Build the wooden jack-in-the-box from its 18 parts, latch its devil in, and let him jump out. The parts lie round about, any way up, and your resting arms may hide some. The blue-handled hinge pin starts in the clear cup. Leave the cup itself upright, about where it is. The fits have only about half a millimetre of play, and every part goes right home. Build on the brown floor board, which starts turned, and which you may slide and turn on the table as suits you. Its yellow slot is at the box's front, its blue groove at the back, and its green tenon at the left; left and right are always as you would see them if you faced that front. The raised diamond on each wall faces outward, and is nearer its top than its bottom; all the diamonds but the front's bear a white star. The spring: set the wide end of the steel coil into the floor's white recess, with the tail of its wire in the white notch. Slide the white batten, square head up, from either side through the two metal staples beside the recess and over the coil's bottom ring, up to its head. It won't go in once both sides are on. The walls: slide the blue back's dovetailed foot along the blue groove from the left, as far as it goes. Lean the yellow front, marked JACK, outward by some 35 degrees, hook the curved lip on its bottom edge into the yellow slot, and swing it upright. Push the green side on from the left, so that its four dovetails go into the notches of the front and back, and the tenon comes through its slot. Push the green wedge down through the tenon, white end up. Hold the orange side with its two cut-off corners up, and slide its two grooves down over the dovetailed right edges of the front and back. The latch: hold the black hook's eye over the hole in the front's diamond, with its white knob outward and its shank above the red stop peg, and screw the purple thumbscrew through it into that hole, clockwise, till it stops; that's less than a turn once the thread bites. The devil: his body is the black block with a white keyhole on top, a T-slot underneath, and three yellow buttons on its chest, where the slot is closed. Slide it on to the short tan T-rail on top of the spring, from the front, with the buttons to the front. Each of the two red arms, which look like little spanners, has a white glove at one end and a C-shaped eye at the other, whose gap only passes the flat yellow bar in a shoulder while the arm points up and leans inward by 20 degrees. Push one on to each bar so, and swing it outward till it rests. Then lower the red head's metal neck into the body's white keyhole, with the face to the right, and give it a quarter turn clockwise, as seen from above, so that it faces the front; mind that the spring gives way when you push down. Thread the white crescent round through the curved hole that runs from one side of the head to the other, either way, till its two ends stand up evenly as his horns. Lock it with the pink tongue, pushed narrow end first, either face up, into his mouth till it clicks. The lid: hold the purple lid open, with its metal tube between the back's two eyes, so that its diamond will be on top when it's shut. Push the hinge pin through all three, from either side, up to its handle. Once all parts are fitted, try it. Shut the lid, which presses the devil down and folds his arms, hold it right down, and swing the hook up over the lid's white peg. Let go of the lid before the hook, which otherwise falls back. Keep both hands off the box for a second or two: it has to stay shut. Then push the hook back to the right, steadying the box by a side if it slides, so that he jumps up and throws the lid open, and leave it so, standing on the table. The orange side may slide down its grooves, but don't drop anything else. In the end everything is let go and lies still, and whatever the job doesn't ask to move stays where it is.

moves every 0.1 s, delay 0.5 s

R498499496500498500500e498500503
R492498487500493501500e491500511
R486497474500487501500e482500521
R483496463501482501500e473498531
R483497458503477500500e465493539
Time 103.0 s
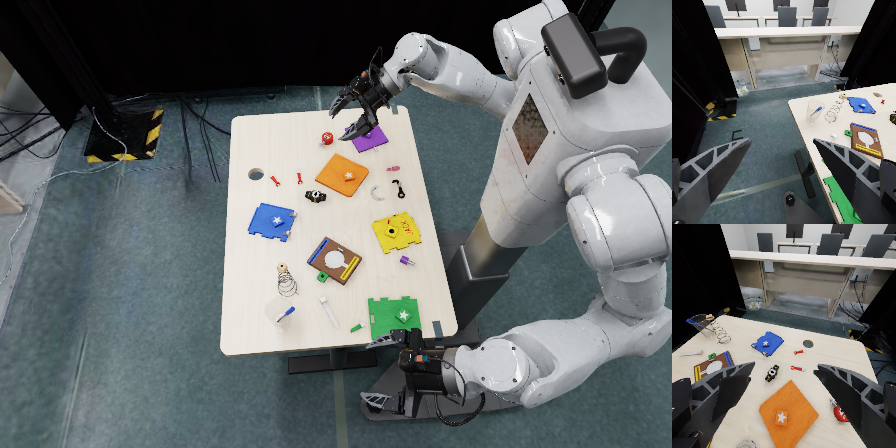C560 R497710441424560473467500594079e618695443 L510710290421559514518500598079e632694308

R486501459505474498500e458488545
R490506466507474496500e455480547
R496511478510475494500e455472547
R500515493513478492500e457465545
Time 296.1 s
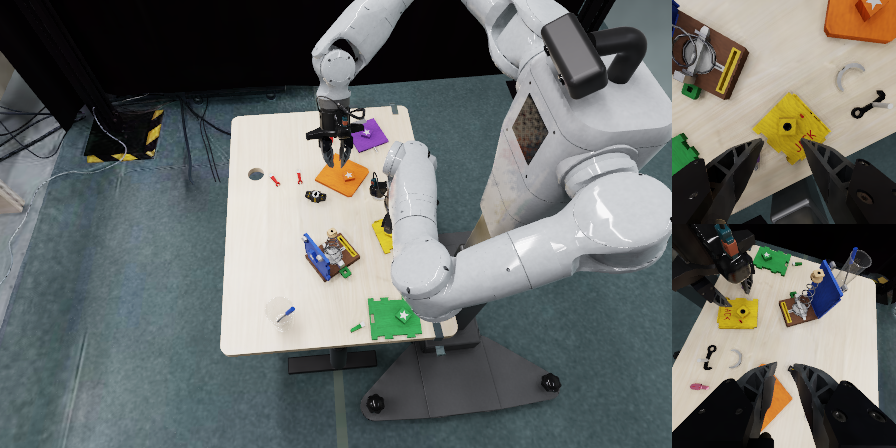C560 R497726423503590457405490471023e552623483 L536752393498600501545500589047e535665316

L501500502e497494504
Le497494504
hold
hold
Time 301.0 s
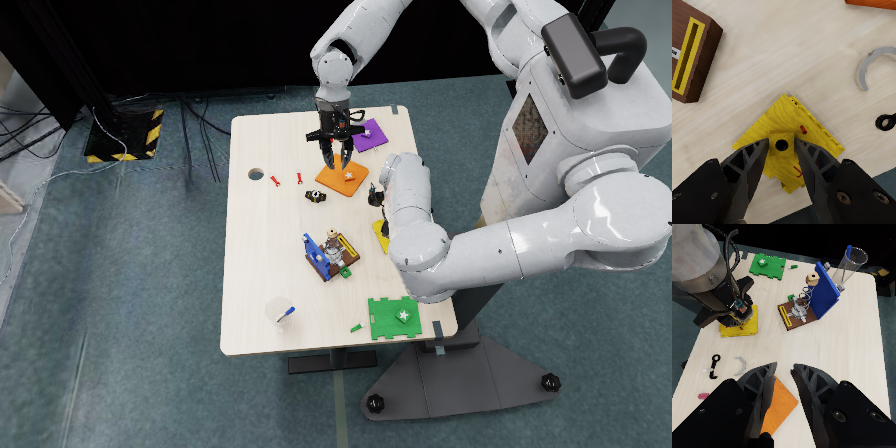C560 R498725420506590457402497480023e550623482 L537765395500600500544500590030e534665324

R500492479499514489500 L485476486510514506490
R500492479499513488500 L484477483509514507490
R500492480499513488500 L485477482509514508490
R500492480499514488500 L485478482509514508490
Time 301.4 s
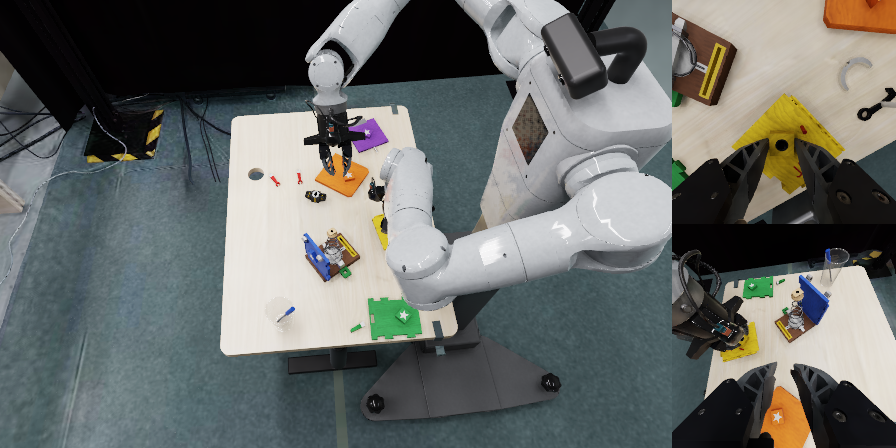C560 R499721412510587452401513501023e547623480 L535756393498600504549497587030e532660318

R501492480499514488500 L486478482509513508490
R501492480500513488500 L485478482508513509490
R501492479500513488500 L485478482508513510490
R500492479500513488500 L485478482508512510490
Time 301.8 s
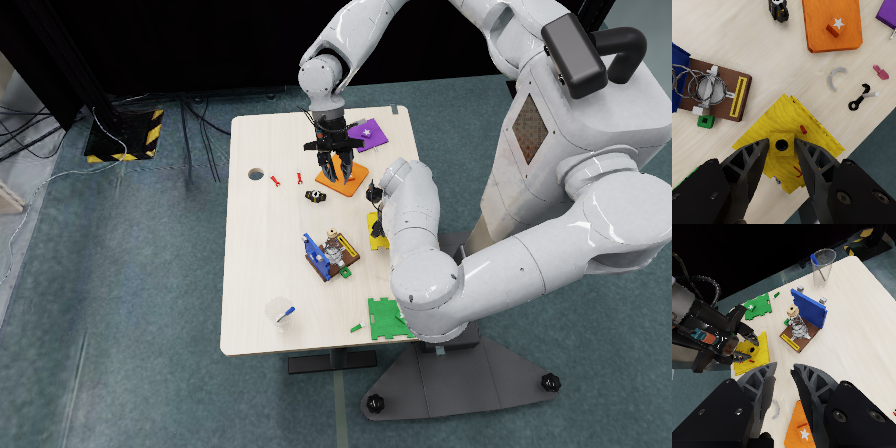C560 R500718404516584448407530521023e544623477 L528747387491598519566491575030e532651303

R501492480500512487500 L485478482507512510490
R501492480500512487500 L484478482507512511490
R500492480500513487500 L484478482507511512490
R501492481501512487500e490493487 L485480482507510511490
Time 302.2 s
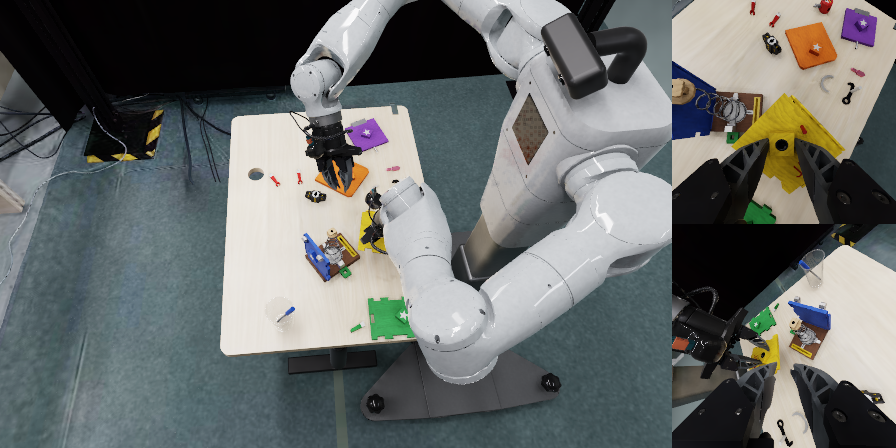C560 R501715396520581444420546539023e540624474 L522739381484593535581492558030e537644287

R501494484501509489500e489489485 L487482485506509510490
R499496490502507492500 L489486488504506508490
R499497492501506494500 L492489491503505506490
R500497492501505495500 L493490492502504506490
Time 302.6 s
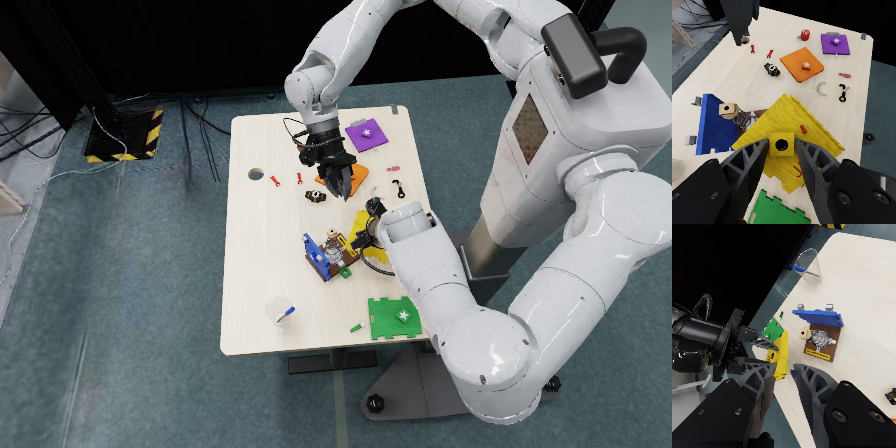C560 R502712387524576440439560552023e537624471 L516730374478585548591500542030e545637275

R500498494501504495500e494488488 L492492492502503505490
R499498495501503496500e494486487 L494493495502503504490
R498499498501503498500 L494494495501502504490
R498499498501502498500 L496495497501501503490
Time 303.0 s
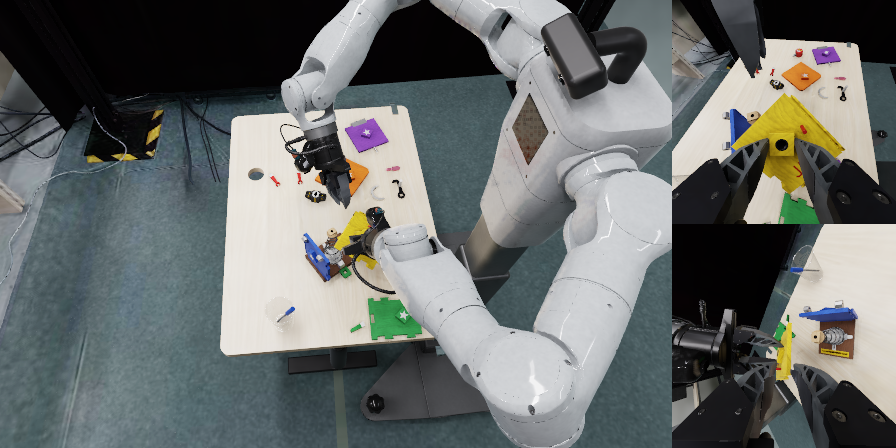C560 R502709381528573437457568560023e534622467 L512724369474577558595509531030e553632267

R499499498500502498500e497492492 L497495498501501502490
R499499497500502498500e496489490 L497495498501502502490
R499500498501502498500 L495495497501502503490
R499499497501502498500 L495496496501501503490
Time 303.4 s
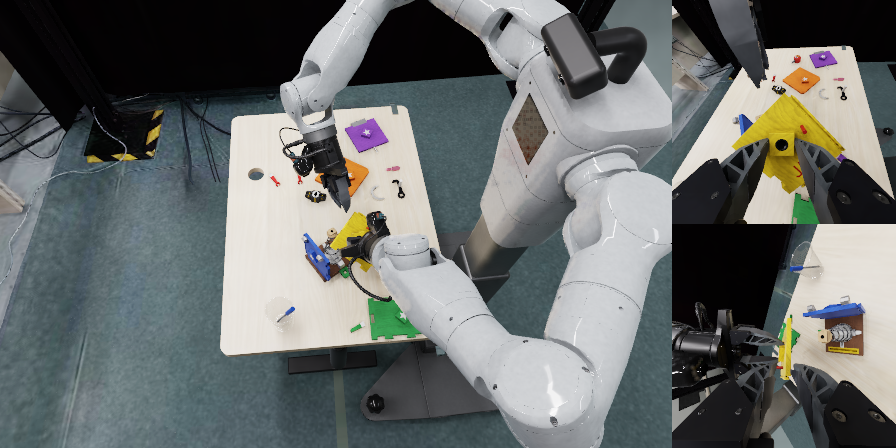C560 R503708378529571436465570562023e532618463 L509721366472574561595514526030e556631265

L496497497
L498498499
Re499494496 L498498500
Re499494496 L498498500
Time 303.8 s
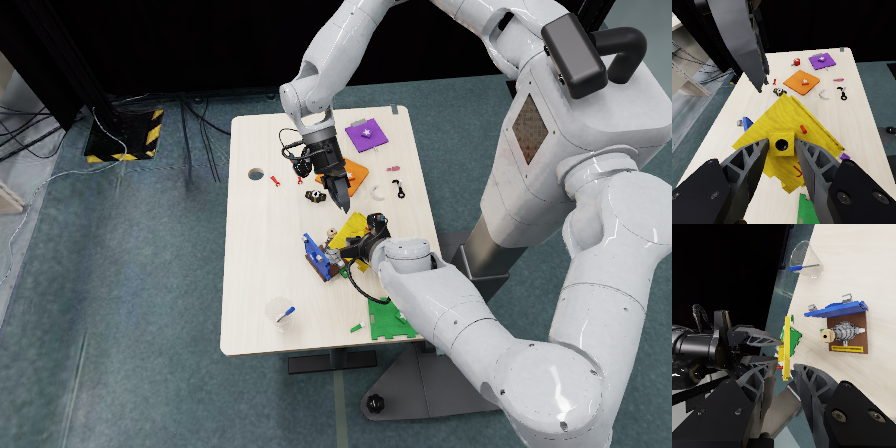C560 R503707377530570436469571563023e531616460 L509719365472572563596517524030e558630264

L498498500
L498499500
hold
hold
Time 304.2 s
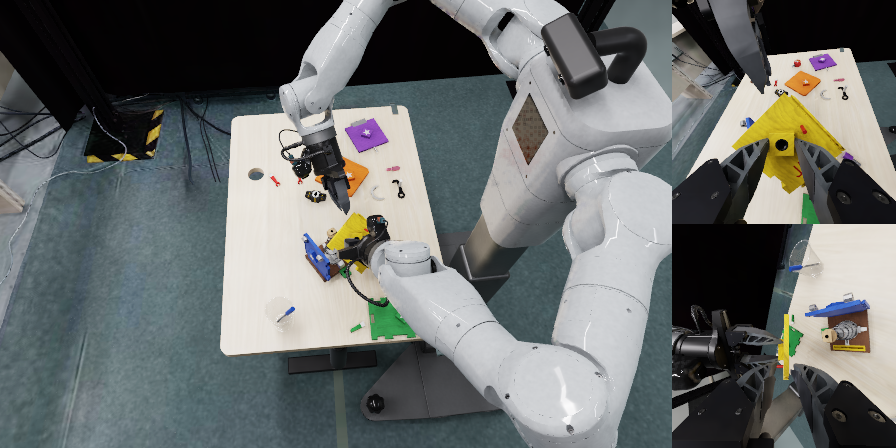C560 R503707376530570436471571564023e530615459 L508719365471571564595518524030e559630263

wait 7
R502506495
R505511491
R506511493500499500500
R506508493
R504507493e495498490
R505507492e495497489
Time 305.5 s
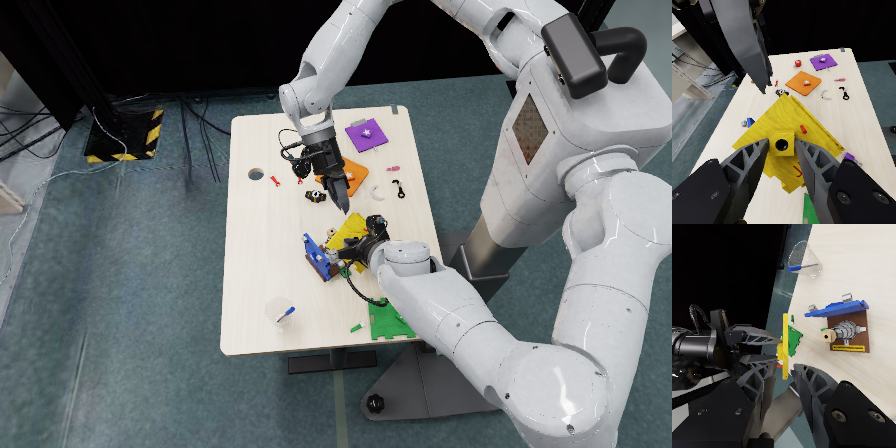C560 R503707376530571436471571564023e530614458 L508719365470571564595518524030e559630263

R504507496
R503505497
R503504499
R502503498
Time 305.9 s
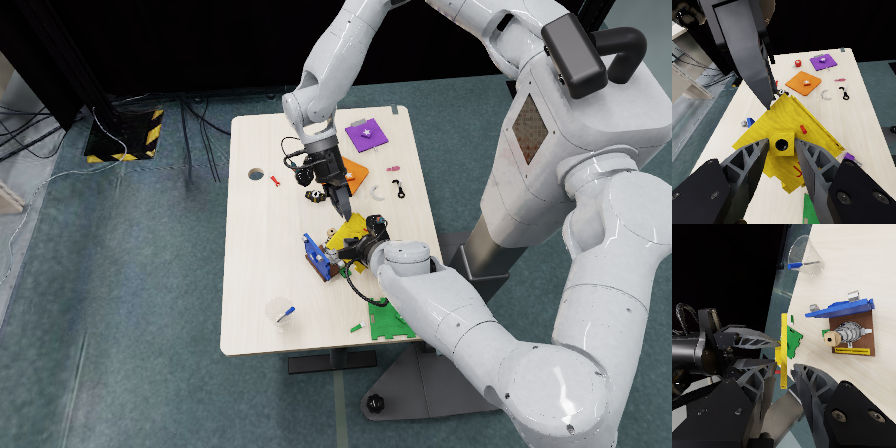C560 R504711373529570435470571564023e528615456 L508719365470571564595518524030e559630263

R502504497
R503504497
R503504497e497498493
R502503497e498497493
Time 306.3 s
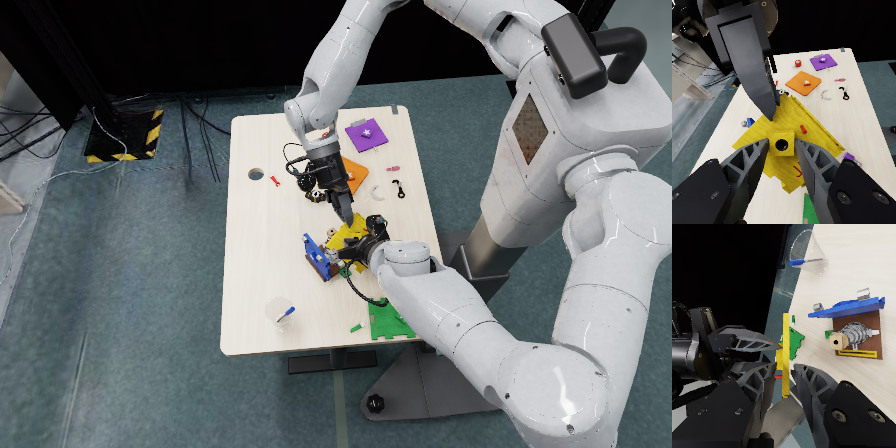C560 R505713371530570436470571564023e527615453 L508719365470571564595518524030e559630263

R502502500500499500477
R500500500499500500477
R500501501500500500490
R500500500500500500493
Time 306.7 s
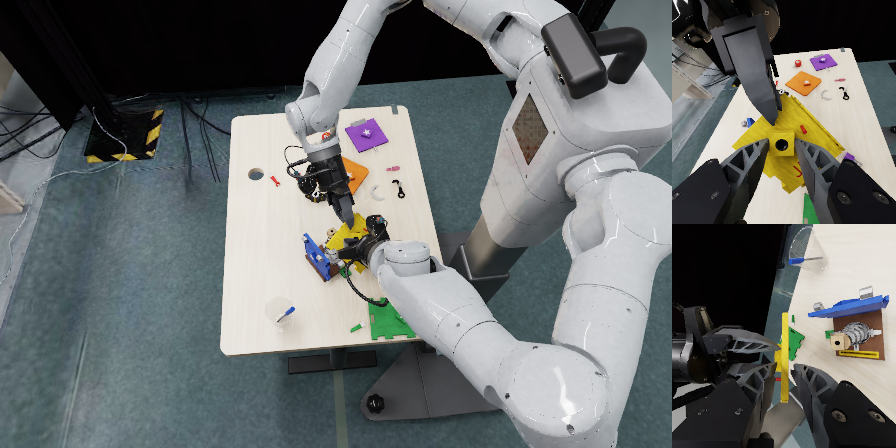C560 R505714370530570435470571564023e527616452 L508719365470571564595518524030e559630263

R500500500500500500493
R500500500500500500493
hold
hold
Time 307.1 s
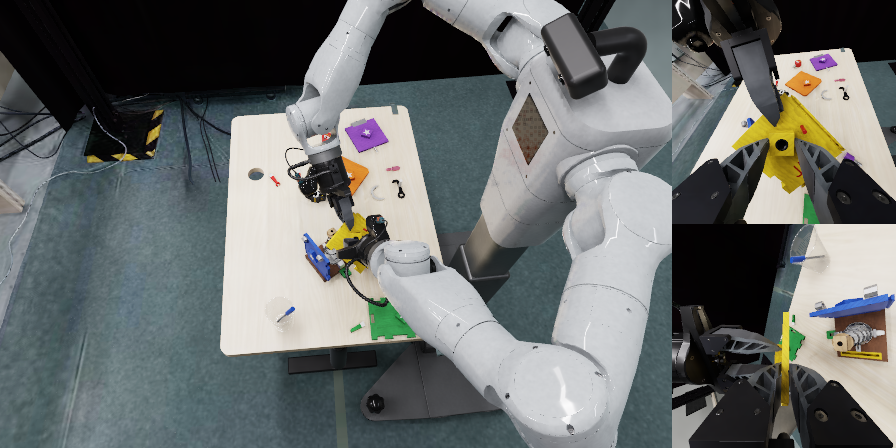C560 R506715370530570436470571563008e526615451 L508719365470571564595518524030e559630263

hold
hold
L500500500500500500514
L500500500500500500510
L500500500500500500508
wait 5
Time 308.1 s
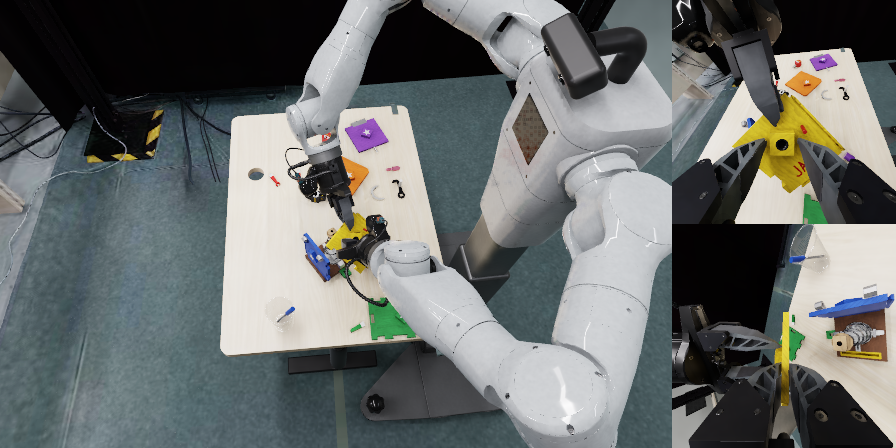C560 R506715370530570436470571564008e526615451 L508719365470571564595518524039e559630263

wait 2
R501501501499498502493 L501497498
R501502502498497504493 L502495495
R502504504497495508493 L505489490
R503506506496492511493 L507486486
R504506507495490513493 L504490491
R504507507495490514493 L501497497
R505508508495490514493
R505508509495489514493
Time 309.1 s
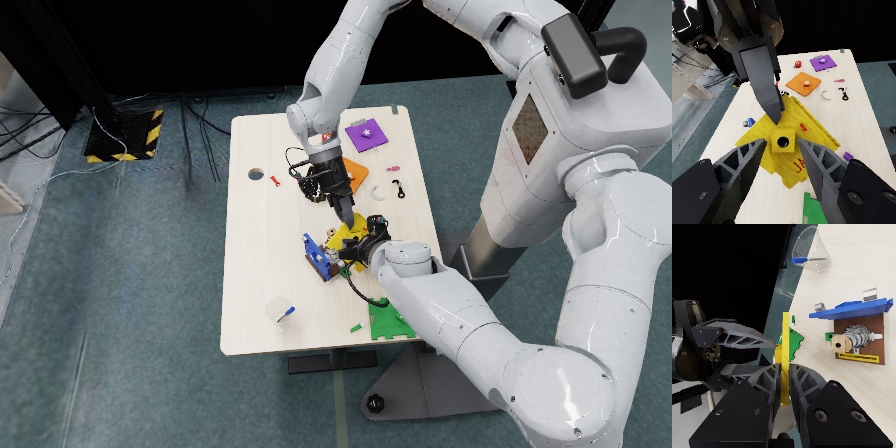C560 R506716371529571435464570561008e527615452 L508717363470571564595518524039e561629262

R505508509496489514493
R504508509496490515493
R504508509496490515493
R505508510497490514493
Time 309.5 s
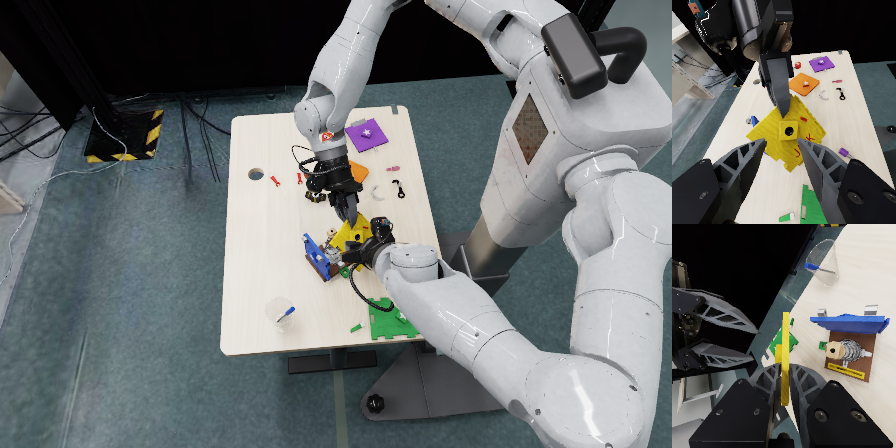C560 R507718373524572434442565549008e528616456 L509714361470571564595519524039e565628260

R505508509497490514493
R504508509497490515493
R504508509497489515493
R505508509498489514493
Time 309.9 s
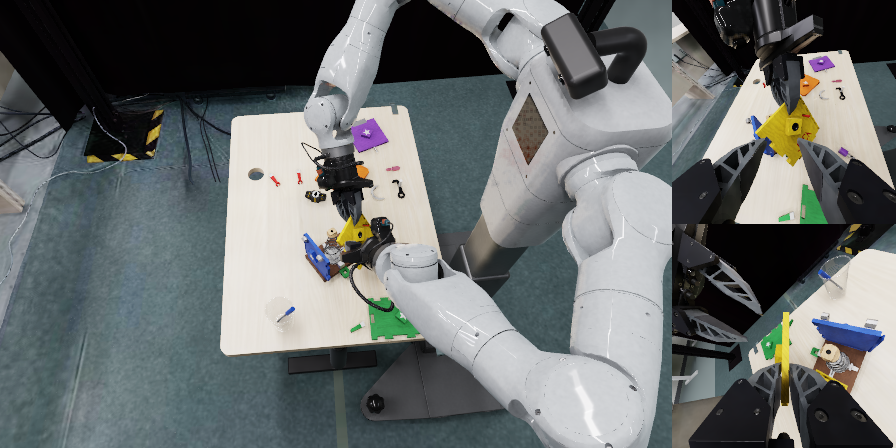C560 R508721377518572433422552534008e530617460 L509714361470571564595518524039e565628260

R504508509498490514493e506504510
R504508509498490515493e507505511
R505508508497490515493
R506508508498489514493
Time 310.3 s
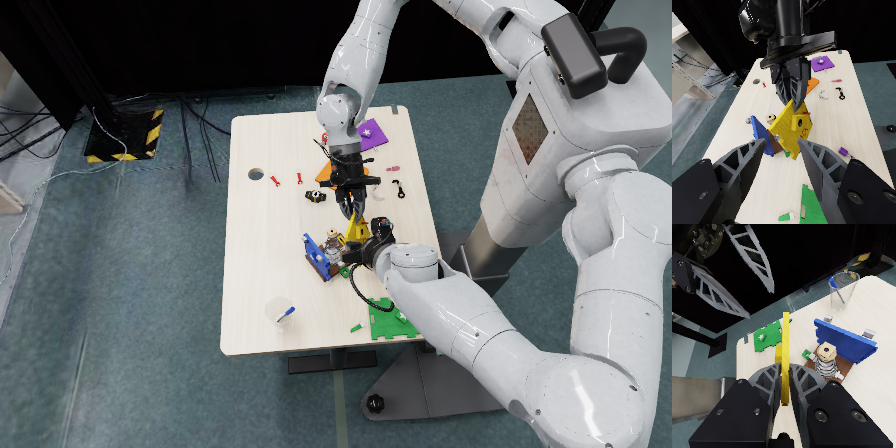C560 R509725380513572432408534519008e532617463 L509714361470571564595518524039e565628260

R506509509499490514493
R505508508499490515493
R506508509499489514493
R505508509499489514493
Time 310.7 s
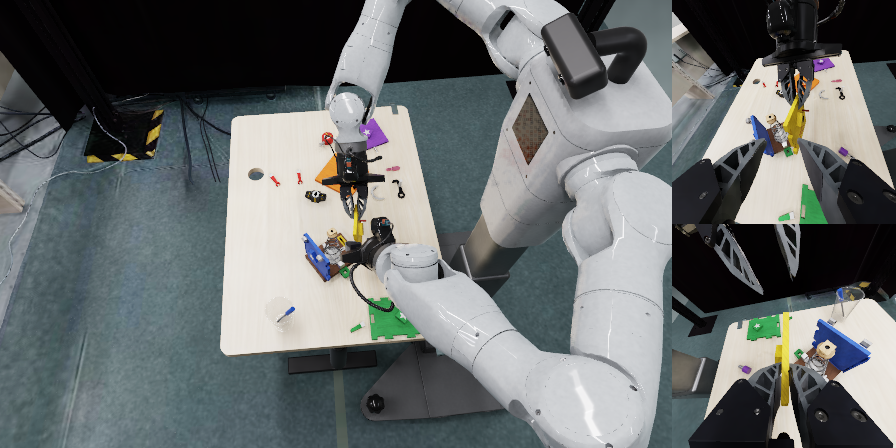C560 R510728383507573432401512502008e534618466 L509714361470571564595518524039e565628260

R504508509499490515493 L502500496500499498521
R506508508499490514493 L505500491499499496521
R507508508500490514493 L504515494498497491512
R506509509500490514493 L502530499498496487500
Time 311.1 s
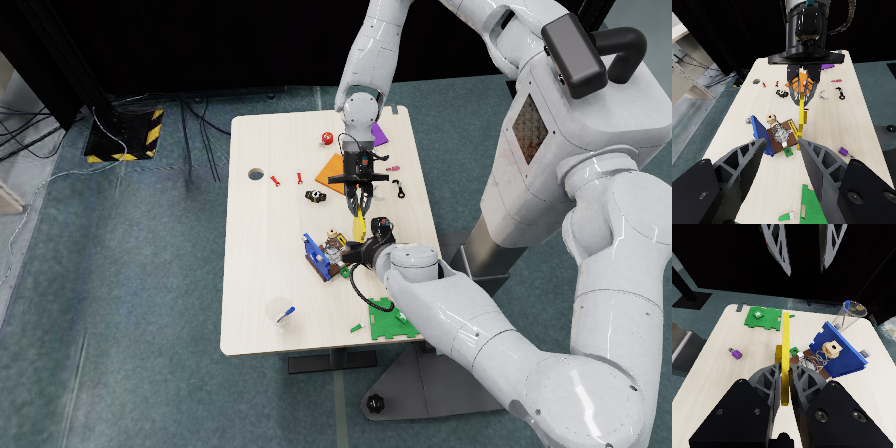C560 R511731387502572431402489486008e536619468 L509714361470571564595518524039e565628260

R505506506500494508493 L501524500498498491500
R505505505500496506493 L499524500498498492500
R503505505500493510493 L499531503497496489500
R505506506500493509493 L500533502497496488500
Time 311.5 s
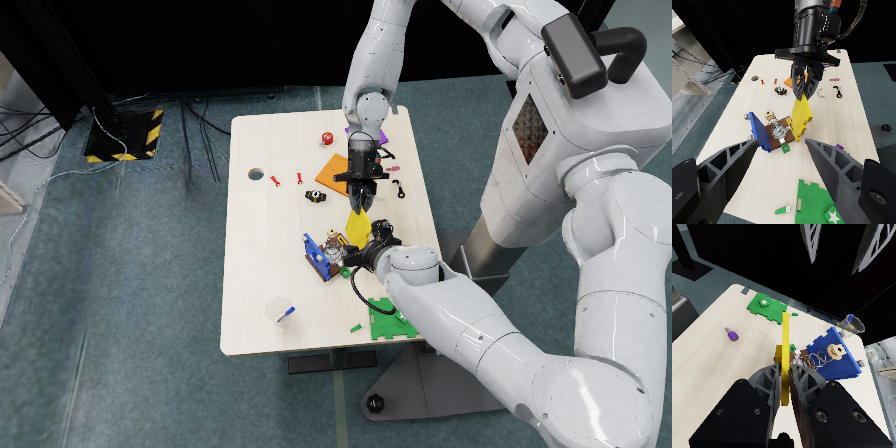C560 R512734390496572430410467471008e537620470 L511715359473573563596514525059e566628260

R504507505501495508493 L500533502497497488500
R503508505501495508493 L500536502496496488500
R504507504500495507493 L500533503497496489500
R501507503500497504493 L500528503497497491500
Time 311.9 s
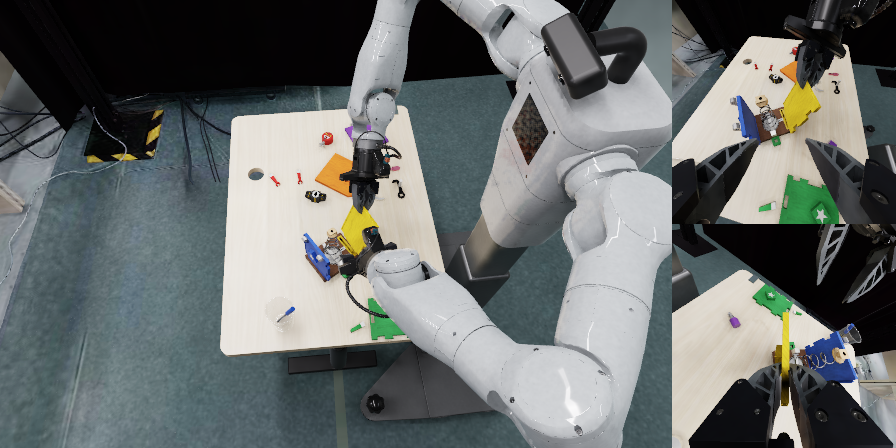C560 R513736392493571430420454462008e538621471 L511726359482578560596500529059e558630264

R500507502501499502493 L499523502497497492500
R500506500500499502493 L500519502498498493500e493515509
R500504498 L499515501499498495500e496513507
R500504499500499500493 L499512502499498496500
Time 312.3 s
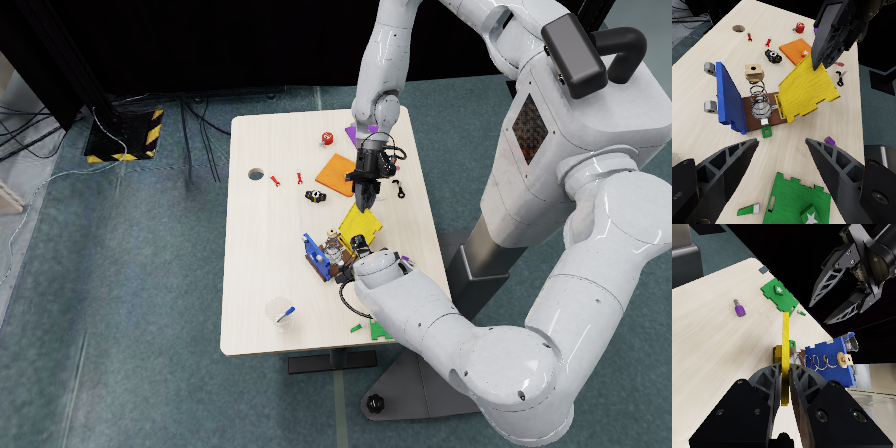C560 R514738394490570429431444455008e538622472 L512739359493583555593485534059e549635271

R500502499 L500509502499499497500
R500502498 L500508502
R500502498 L500507502500499498500
R500501498 L500506502499499498500
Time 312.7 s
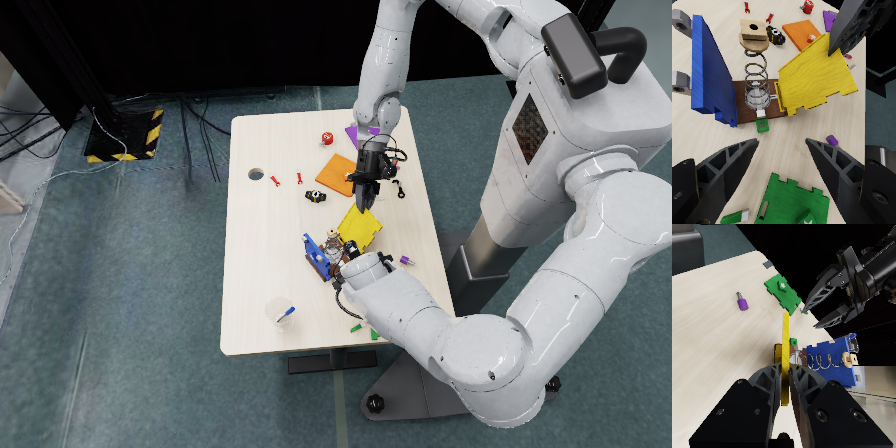C560 R514741395488570429434442453008e538624472 L512748360500586552589477538059e545640276

R500501498 L500505501499499498500
R500501498 L500505502
R500501498 L500505501500499498500
L500504502
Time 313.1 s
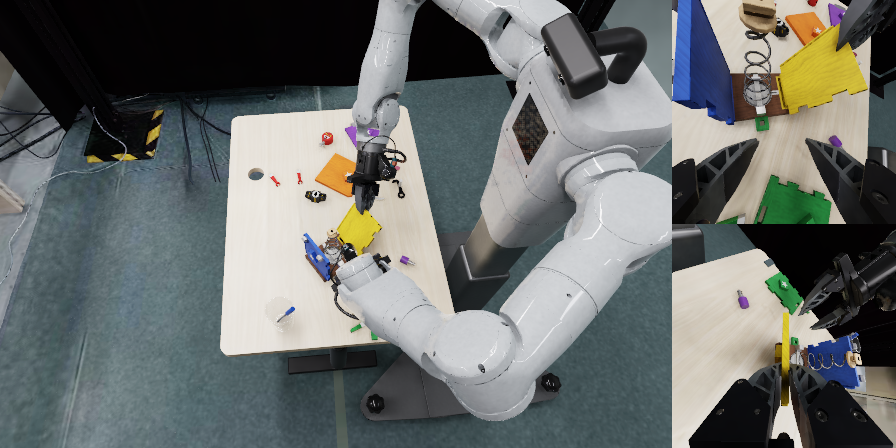C560 R513742395488570430434442453008e537625471 L512751360503586551588474540059e543642278

L499502502
hold
hold
hold
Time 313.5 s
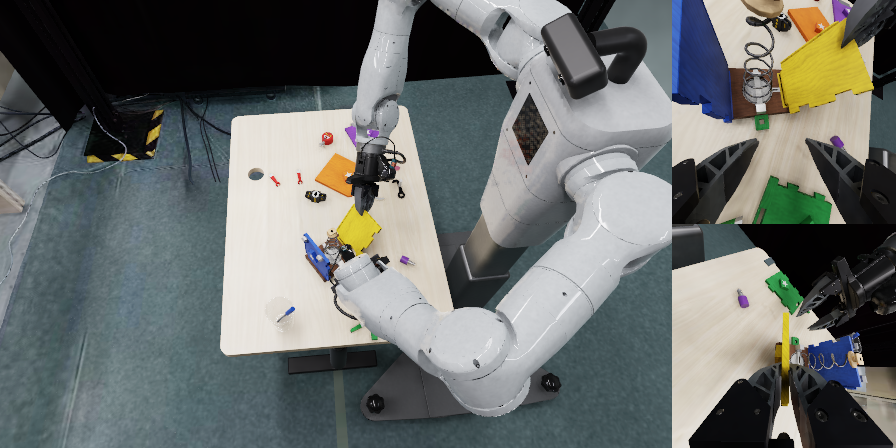C560 R513743394488570430434442453008e537625471 L512753360504587550587472541059e543643279

hold
hold
hold
hold
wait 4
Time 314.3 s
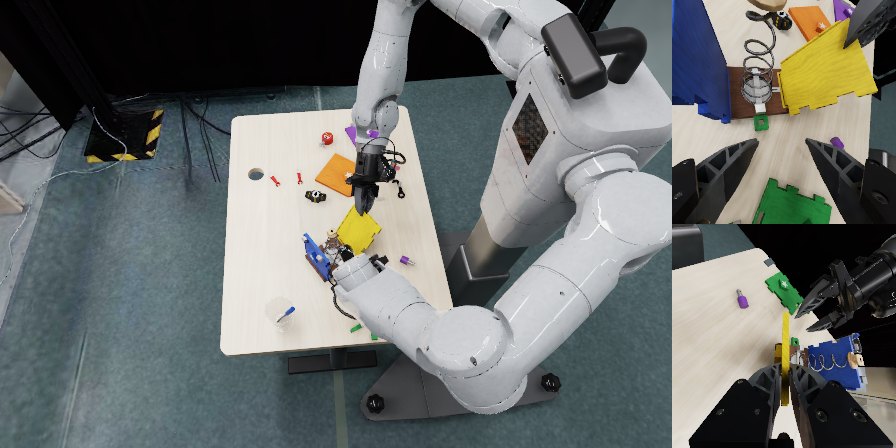C560 R513743394489570429434442453008e536626470 L512754361505587550586471542059e542644280

R500502500501499501493
R500504500
R500504500501500502493
R500504500
R501503501
R500500500
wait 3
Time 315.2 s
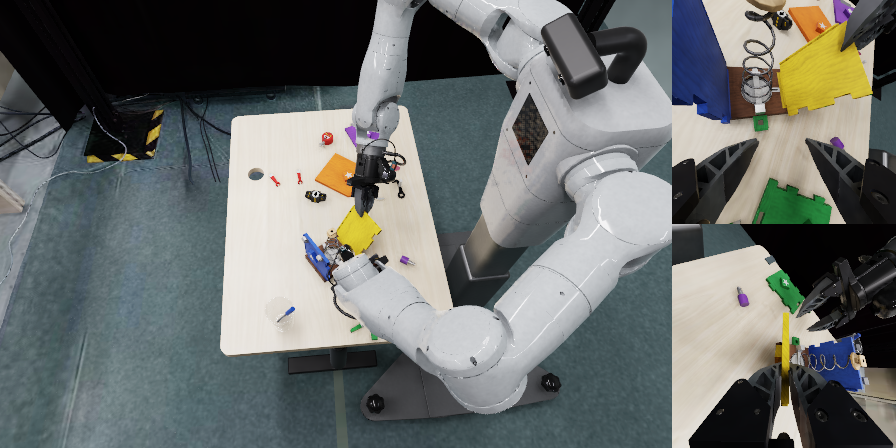C560 R513743394488570430435441452008e536626470 L512754361505587550586471542059e542644280

hold
hold
hold
hold
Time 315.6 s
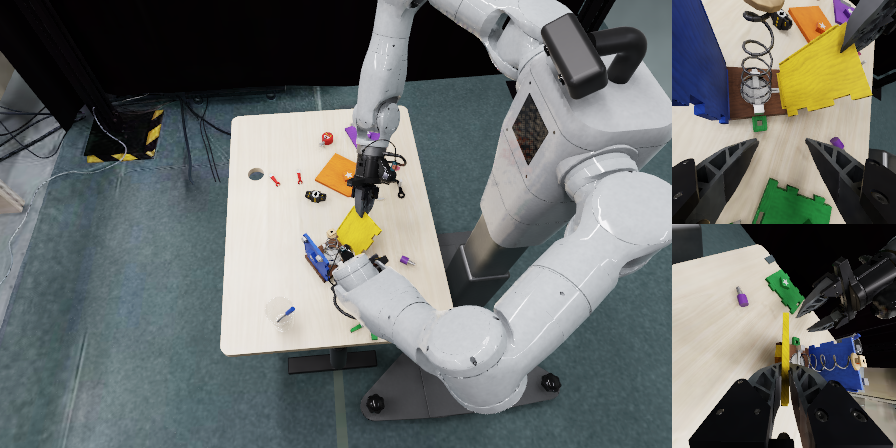C560 R513744393488570430435441452008e536626470 L512754361505587550586471542059e542644280

hold
hold
R500501500499501500493
R500501499
hold
R500501500500501499493
R500501501
R500500500
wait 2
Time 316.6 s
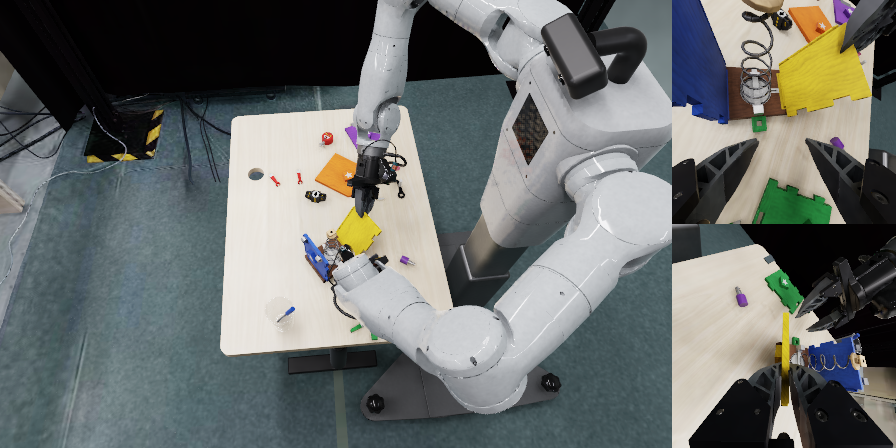C560 R513744393487570430435440453008e536626470 L512754361505587550586471542059e542644280

hold
hold
hold
hold
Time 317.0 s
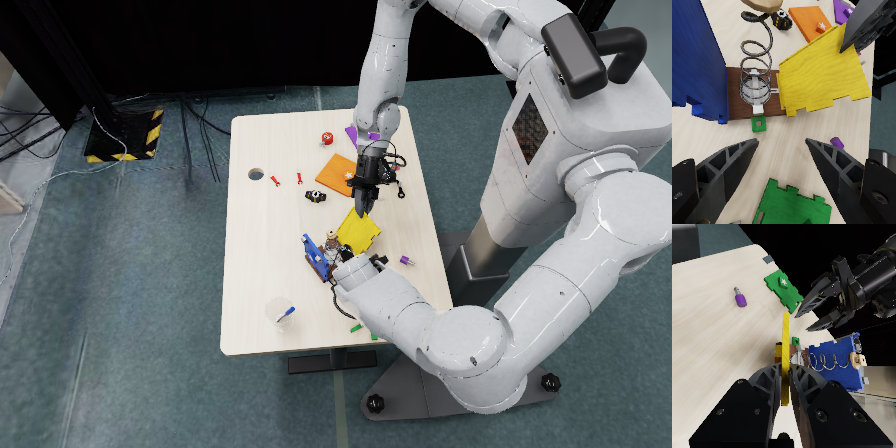C560 R513744393487570430434441453008e536626470 L512754361505587550586471542059e542644280

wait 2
R501499500501500501493
R501498500503500502493
R501497500504501502493
R502496499503501502493
R502498498
R501501499
R500502500
R500502500
hold
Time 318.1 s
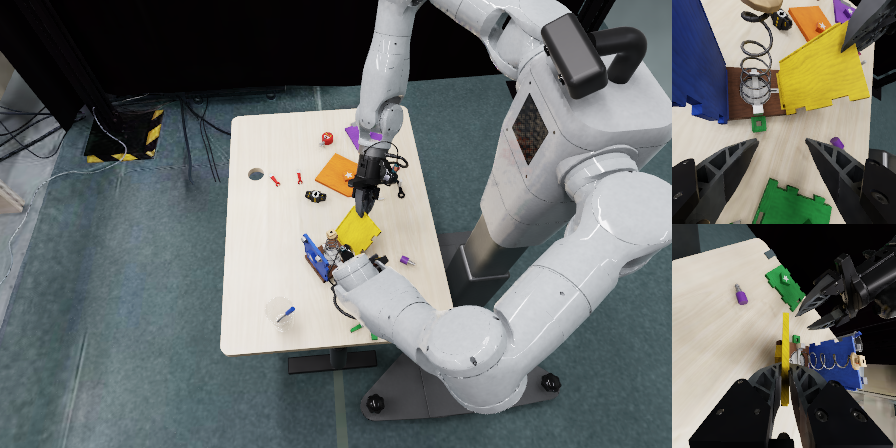C560 R513743393485573433435441451008e536625470 L512754361505587550586471542059e542644280

R500501498
R500500498
R500500497
R500500498
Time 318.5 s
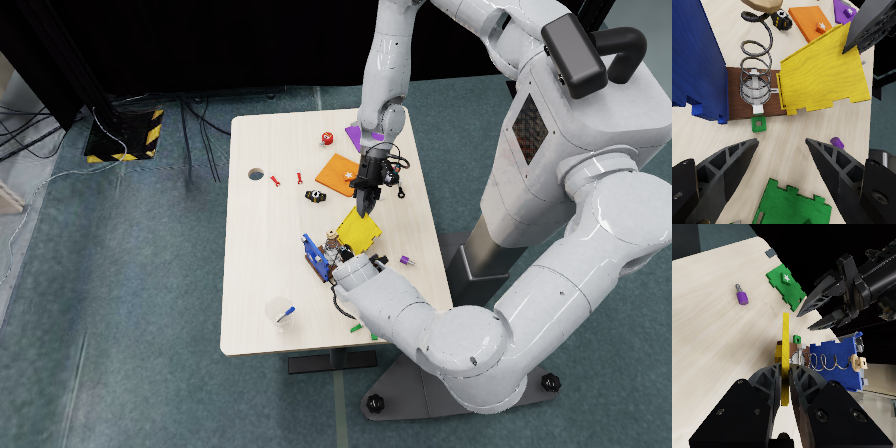C560 R514743393484573434435441451008e536625470 L512754361505587550586471542059e542644280

R501500498
R500500499
R500500499498500499493
R499500499
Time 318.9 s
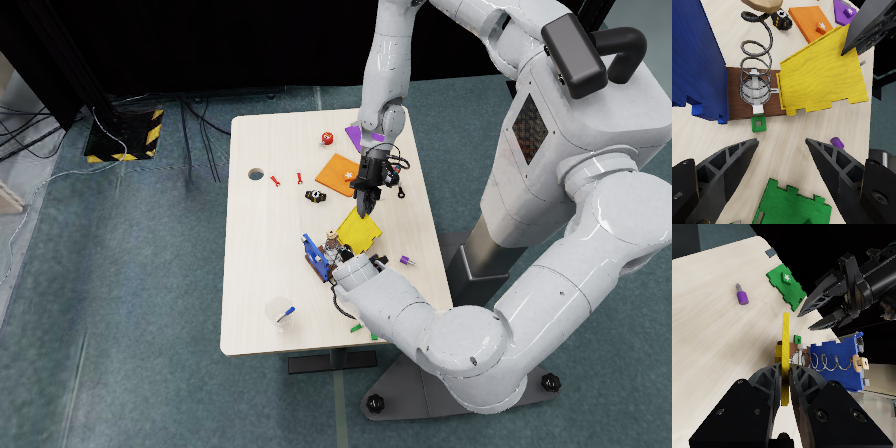C560 R514744393484573434435441451008e536625470 L512754361505587550586471542059e542644280

hold
R499500500498500499493
R499500501
hold
R499500500498500499493
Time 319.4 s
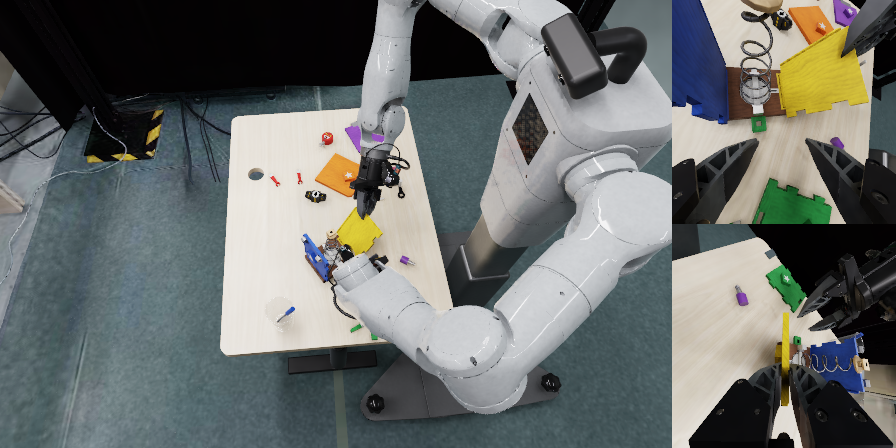C560 R514744393485573433435441451008e536626470 L512754361505587550586471542059e542644280

R498500500
R498500501
hold
R499500500
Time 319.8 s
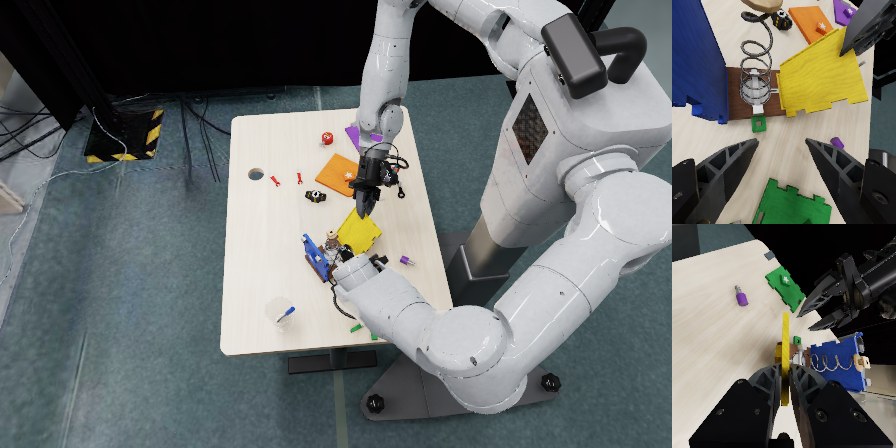C560 R514744393486572432434441452008e536626470 L512754361505587550586471542059e542644280

R499501500
hold
hold
hold
